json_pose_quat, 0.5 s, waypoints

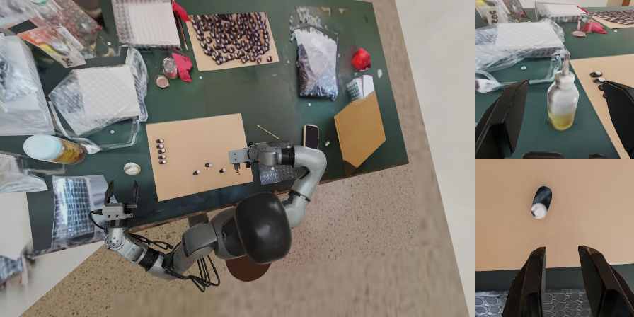R 225 -100 49, 2 7 -100, 100 -3 2, 25. L 191 341 120, 97 -20 -14, -20 -98 2, 61. Camera 176 168 847, 5 -29 -95, -17 -95 28
{"right": {"position": [0.225, -0.100, 0.049], "rotation": [0.018, -0.717, -0.696, -0.034], "gripper": 0.025}, "left": {"position": [0.191, 0.341, 0.120], "rotation": [0.072, 0.751, -0.072, 0.652], "gripper": 0.061}}

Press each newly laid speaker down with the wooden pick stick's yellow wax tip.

{"right": {"position": [0.309, -0.217, 0.045], "rotation": [0.113, -0.830, -0.497, -0.225], "gripper": 0.026}, "left": {"gripper": 0.062}}
